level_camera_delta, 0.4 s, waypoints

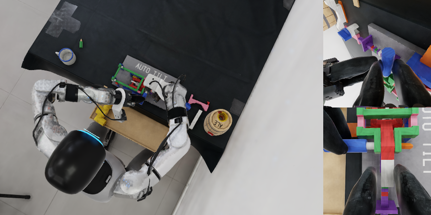R -21 1156 278, -45 87 20, 45 3 90, 20. L -78 1152 247, 75 65 8, -64 70 33, 13. Camera 1220, 0 98 19, 100 0 0

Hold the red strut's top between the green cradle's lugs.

R500500500500500500499 L503500505500499500487
